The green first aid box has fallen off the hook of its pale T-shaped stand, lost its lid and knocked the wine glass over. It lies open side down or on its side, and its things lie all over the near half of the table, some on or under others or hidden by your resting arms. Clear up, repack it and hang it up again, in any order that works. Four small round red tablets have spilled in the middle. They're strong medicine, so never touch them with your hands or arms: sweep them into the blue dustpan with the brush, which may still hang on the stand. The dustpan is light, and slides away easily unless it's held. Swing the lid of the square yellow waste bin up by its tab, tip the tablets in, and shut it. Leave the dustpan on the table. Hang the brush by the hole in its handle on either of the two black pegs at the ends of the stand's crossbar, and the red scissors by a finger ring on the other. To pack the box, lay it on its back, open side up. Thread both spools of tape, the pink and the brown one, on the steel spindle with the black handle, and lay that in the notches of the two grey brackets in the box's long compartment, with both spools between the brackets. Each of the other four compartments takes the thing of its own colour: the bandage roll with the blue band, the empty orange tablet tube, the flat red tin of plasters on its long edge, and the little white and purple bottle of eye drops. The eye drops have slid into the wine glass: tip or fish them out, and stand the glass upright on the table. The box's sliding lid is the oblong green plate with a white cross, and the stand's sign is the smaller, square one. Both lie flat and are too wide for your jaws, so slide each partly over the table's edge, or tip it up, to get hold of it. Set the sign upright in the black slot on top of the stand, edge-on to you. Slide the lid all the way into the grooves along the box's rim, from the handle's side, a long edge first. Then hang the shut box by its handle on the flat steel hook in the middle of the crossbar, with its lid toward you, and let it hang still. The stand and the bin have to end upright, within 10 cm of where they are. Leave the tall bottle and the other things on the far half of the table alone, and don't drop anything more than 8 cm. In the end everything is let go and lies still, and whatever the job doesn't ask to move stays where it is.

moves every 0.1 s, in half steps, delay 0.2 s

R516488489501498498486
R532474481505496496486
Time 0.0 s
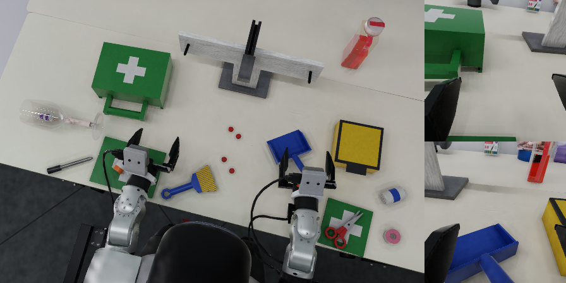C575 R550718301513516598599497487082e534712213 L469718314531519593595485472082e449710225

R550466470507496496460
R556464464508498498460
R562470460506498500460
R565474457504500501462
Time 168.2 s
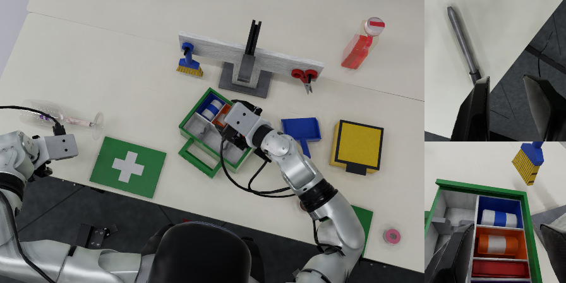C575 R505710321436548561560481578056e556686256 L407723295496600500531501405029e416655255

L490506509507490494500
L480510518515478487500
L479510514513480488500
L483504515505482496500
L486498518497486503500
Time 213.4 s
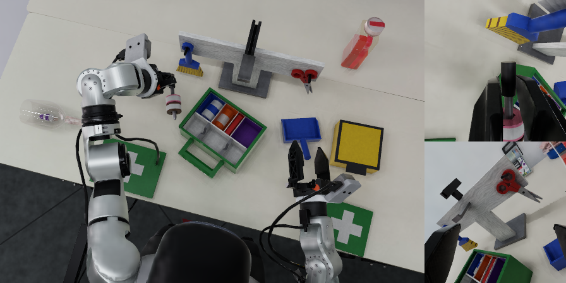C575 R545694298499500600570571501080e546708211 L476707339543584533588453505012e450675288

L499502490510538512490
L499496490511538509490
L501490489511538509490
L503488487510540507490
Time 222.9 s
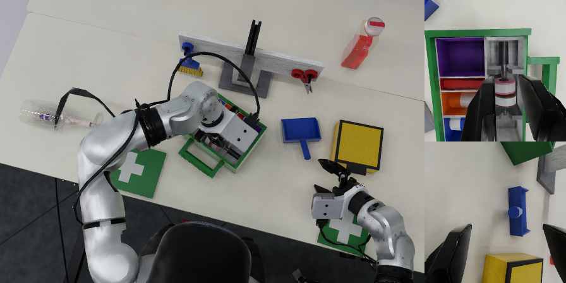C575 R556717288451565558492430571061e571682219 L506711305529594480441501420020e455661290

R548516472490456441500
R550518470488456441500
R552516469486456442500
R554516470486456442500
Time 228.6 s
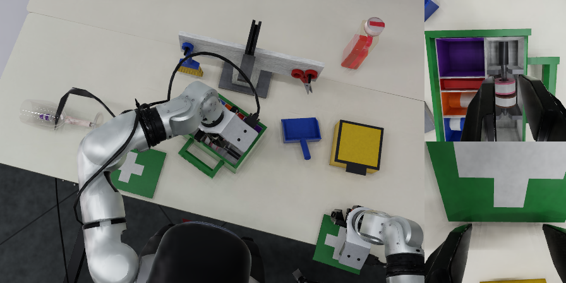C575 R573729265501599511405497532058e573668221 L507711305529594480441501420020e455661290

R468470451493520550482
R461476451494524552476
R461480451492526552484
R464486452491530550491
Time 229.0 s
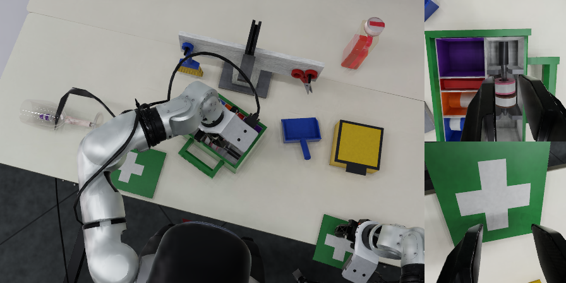C575 R568725254474596505414474544033e573661218 L507711305529594480441501420020e455661290

R464490452491532548500
R473502447491536542500
R475514447494540539500
R485524461505544532500
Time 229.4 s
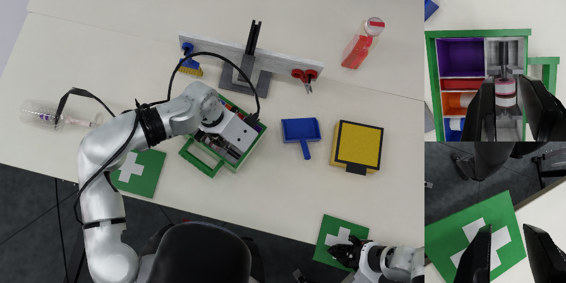C575 R560723244446584507436454562025e572658216 L507711305529594480441501420020e455661290

R492530473514546527500
R503530487524546518500
R508530492528546513500
R515526496533546505500
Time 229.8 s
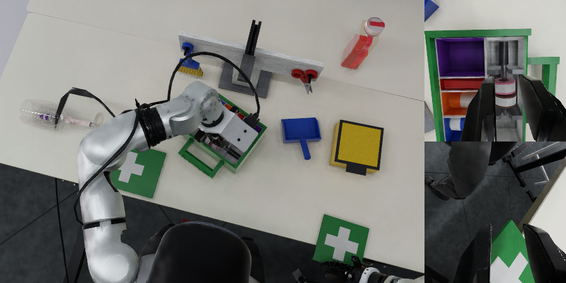C575 R557728238435570529466439572025e571659213 L507711305529594480441501420020e455661290

R518524499538548504500
R522518498539546499500
R522514496538544496500
R522510496538542494500
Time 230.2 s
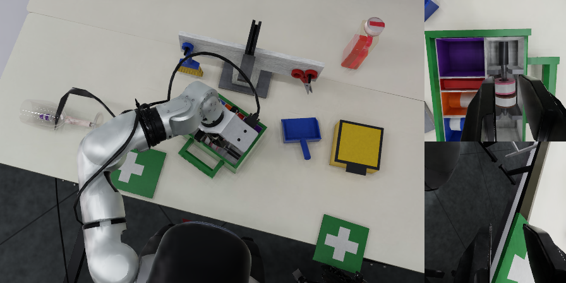C575 R558732238445557561489423562025e570664207 L507711305529594480441501420020e455661290

R521510494537544492500
R520508490537544492500
R520506488535544490500
R520502488534544488500
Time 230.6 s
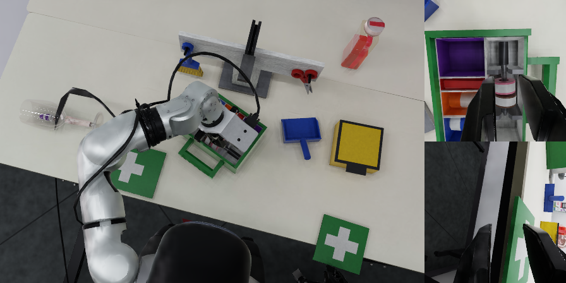C575 R561733238466539585502410543025e566672199 L507711305529594480441501420020e455661290

R519502486534542488500
R517502485530540488500
R512502482526538489500
R510500485522534490500
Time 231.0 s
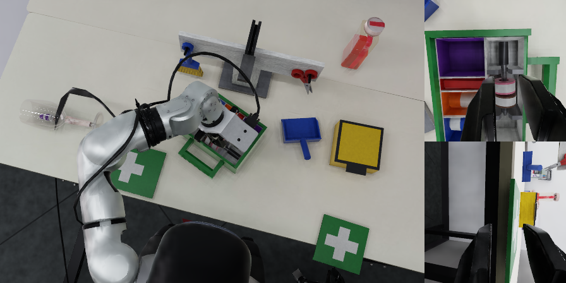C575 R563734238492519598505402519025e560680192 L507711305529594480441501420020e455661290

R508500483520532490500
R506500486518528491500
R504500484516526491500
R503502487509516493500e470518488
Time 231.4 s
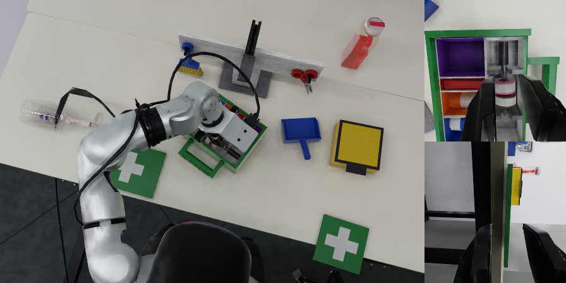C575 R565733237513503599502400503025e553686189 L507711305529594480441501420020e455661290

R501504487501506498500e481508491
R497504490
R493506491494496502500
R492506492494498502500
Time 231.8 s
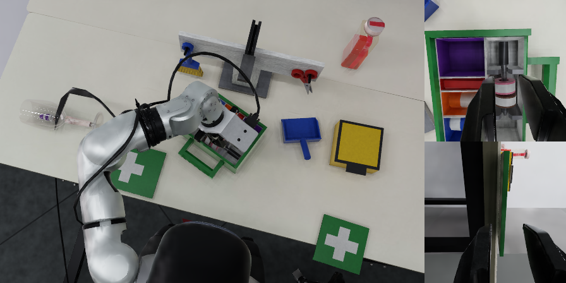C575 R566733236521497598499400497025e550689188 L507711305529594480441501420020e455661290

R492508492494498502500
R494506493
R495504495
R495502497
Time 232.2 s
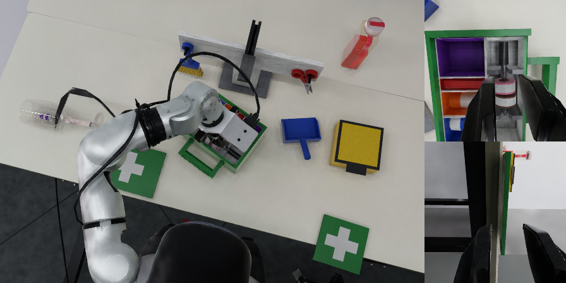C575 R566733235521498598499400498025e549689188 L507711305529594480440501420020e455661290

hold
hold
hold
hold
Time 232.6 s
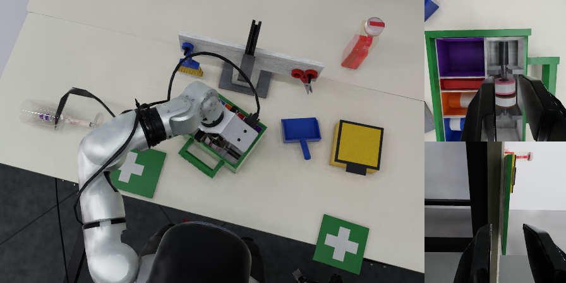C575 R565734235520499598500400499025e549689188 L507711305529594480440501420020e455661290

R502500516
R504500530
R506498538
R508496527
R508496523
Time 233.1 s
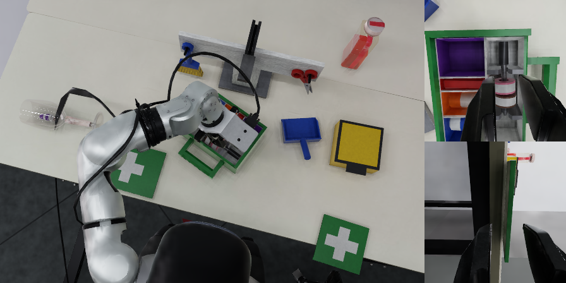C575 R565734239519500598501400500025e550689188 L507711305529594480440501420020e455661290

R510496520
R510496522
R510496520
R509496518e494506500
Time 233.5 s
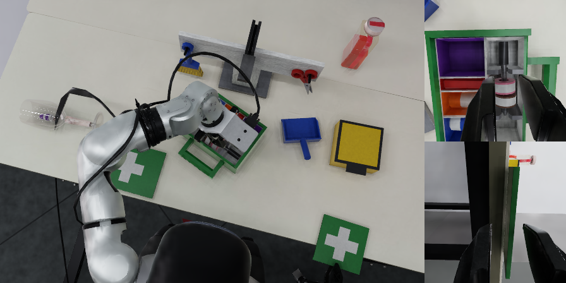C575 R565734242519500598500400500025e550690189 L507711305529594480440501420020e455661290

R511494518e494506500
R510494520
R506494515
R505496509502500499475
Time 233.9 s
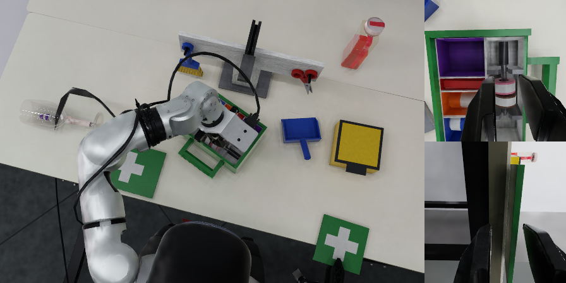C575 R566734244520500598500400500025e550690189 L507711305529594480440501420020e455661290

R504496507502500499475
R504496505502502499488
R503500503
R503500503
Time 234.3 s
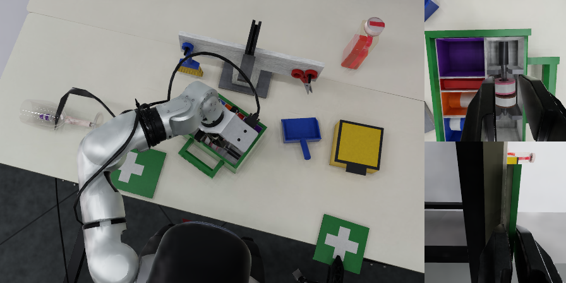C575 R566733245520499598500400499004e550691189 L507711305529594480440501420020e455661290

hold
hold
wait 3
R497474505501496498496 L484500511503480489530
R494448510501494496496 L470498521509462479530
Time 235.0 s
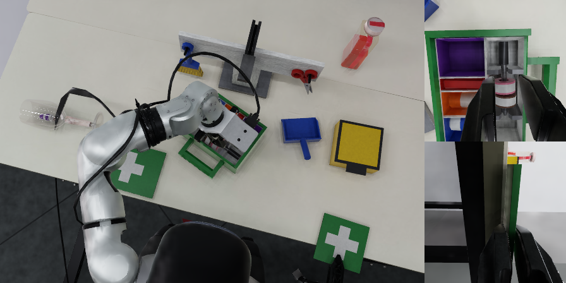C575 R567733246521499598500400499004e550689188 L507711305529594480440501420020e452661289

R487434527504486491496 L457494524512446470540
R480430547511480487496 L456492523516442469536
R475434559512476482496 L450490522521438471524
R471438560509474481496 L448486521524438475508
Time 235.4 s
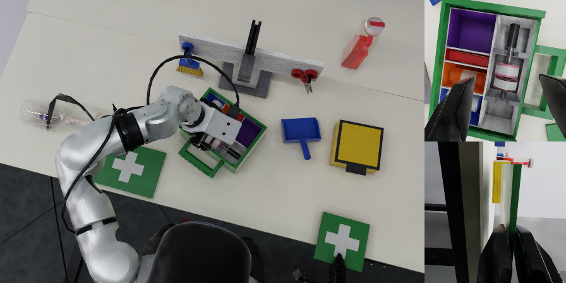C575 R565726249515500599497400501004e552684187 L499710310545589498467514407073e442662286

R472440564509476479496 L439486519530438479500
R471442566509476479496 L433488519531438483500
R471442568509478479496 L429494514533442491500
R471444568509478479496 L428498512532444497500
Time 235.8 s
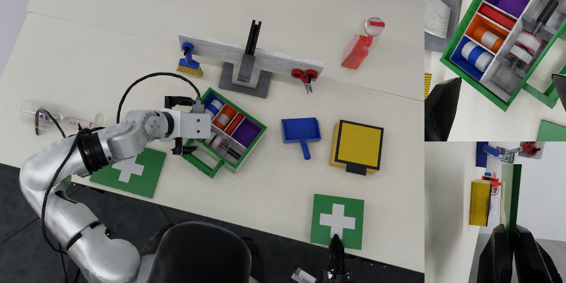C575 R561718259501497600486401498004e556681189 L487708315550581532507532406081e429662278

R472444570508480477496 L433502506529452500500
R472446572508480477496 L437506505525458501500
R472446570508482477496 L461504503515474502500
R471446568508482477496 L485502500506488500500
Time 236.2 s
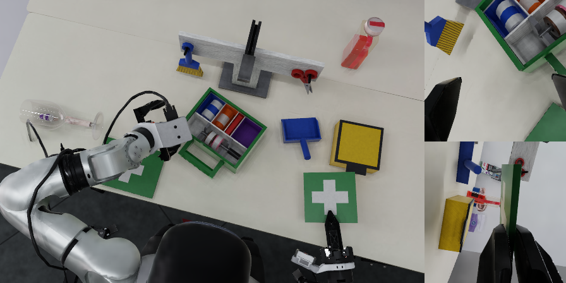C575 R557710271488497599474404494004e561681193 L475709317536572559534549420081e423661271

R471446568508484475496 L496502499
R471444568507486473496 L495504497
R471444566507488473496 L498504499
R470444562507490473496 L498504499
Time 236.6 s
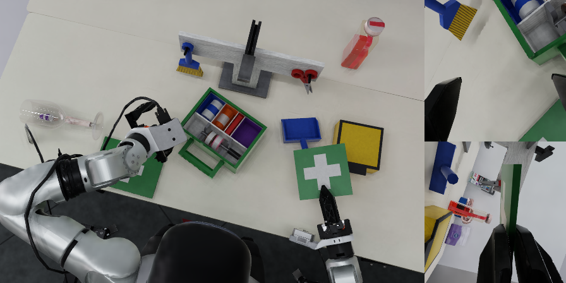C575 R553703283479498598462408490004e565681200 L474708317534570563538551423081e422661270

R467444561506490471496 L496504499
R469444559504492470496 L496504499
R468440557504494470496 L498504499
R466440555503494468496
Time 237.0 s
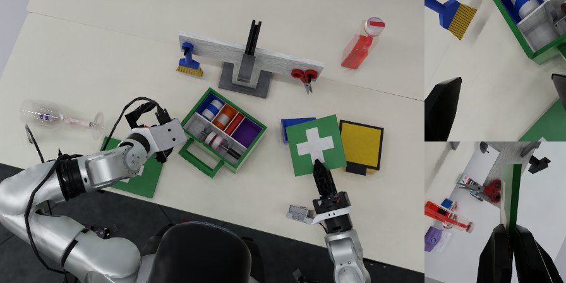C575 R549695294475501597448416487004e568682208 L473709317533570563538551423081e422661270

R465438553505498465496
R467438553504500463496
R468436548504502463496
R470436548504504463496
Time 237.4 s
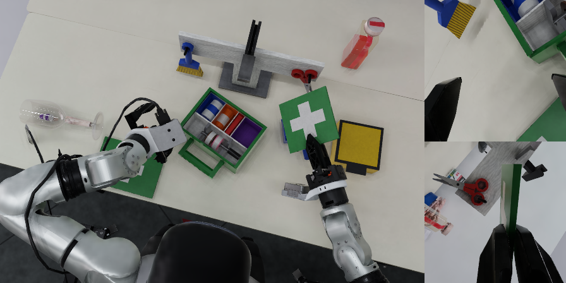C575 R544686304475507597432427487004e571681218 L473709317533570563538551423081e422662270

R472436547504508463496
R472436549506510461496
R479440550503514460496
R481446551503518460496
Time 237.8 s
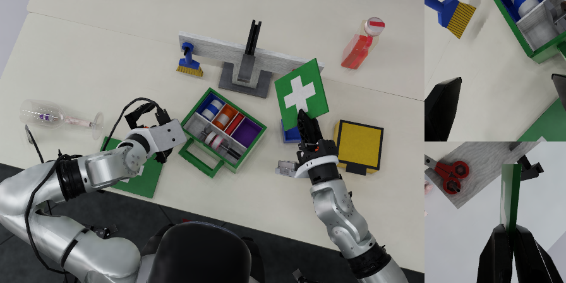C575 R539676313480511597418444489004e571679231 L473709317533570563538551423081e422662270

R484452554504522462496
R487454558504524463496
R488456561504526463496
R484458561502526464496
